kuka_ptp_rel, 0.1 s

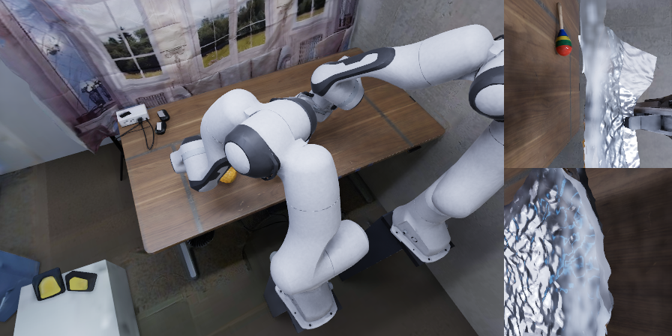R joints 16 7 7 -133 58 142 25, 485 15 225, 3 59 -81, -5 -81 -59, 2. L joints 2 29 21 -122 -73 79 111, 489 233 192, 0 -99 -15, -2 -15 99, 2. Camera -74 467 1017, 48 -22 -85, -41 -91 0

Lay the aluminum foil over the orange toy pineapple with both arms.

R: GRIP(0.0)
L: PTP_REL {A1 0.22, A2 0.16, A3 0.07, A4 0.27, A5 0.16, A6 -0.29, A7 -0.05}
L: GRIP(0.0)
